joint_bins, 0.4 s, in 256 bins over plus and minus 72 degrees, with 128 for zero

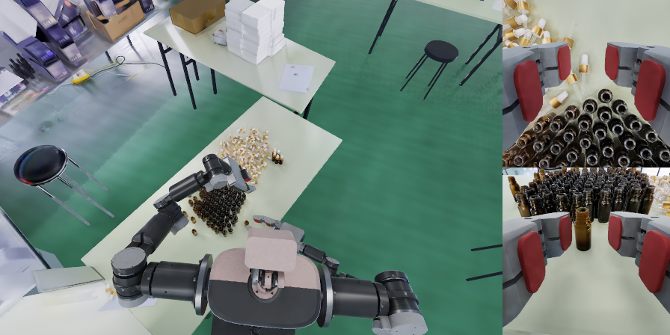R joints -109 73 -156 103 -44 -11 -144, 336 56 47, 44 84 -32, 88 -47 -3, 47. L joints -143 -97 146 -76 -39 85 4, 528 77 97, 25 -36 -90, -91 -40 -10, 45. Camera -89 38 1300, 51 3 -86, 8 -100 1

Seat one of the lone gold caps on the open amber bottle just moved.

128 128 128 128 128 128 128 112 133 128 127 132 131 122 138 113
